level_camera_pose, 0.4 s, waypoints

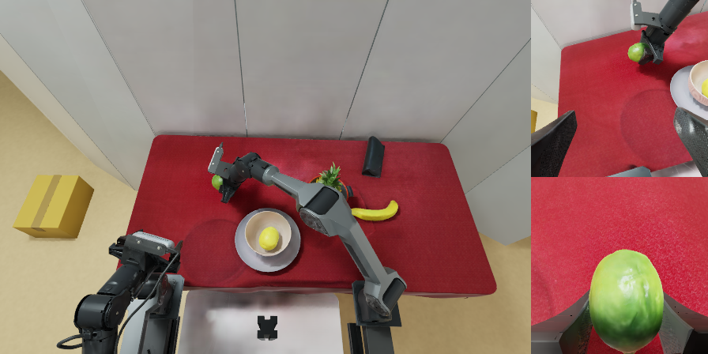R -145 891 486, -44 88 20, 27 -9 96, 53. L -269 707 226, 14 58 80, 97 10 -24, 100. Camera 962, 0 87 50, 100 0 0
R464723371456588520527491596053 L433677306514558580597510476100

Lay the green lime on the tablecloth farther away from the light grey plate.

R503722389469588537564491576011
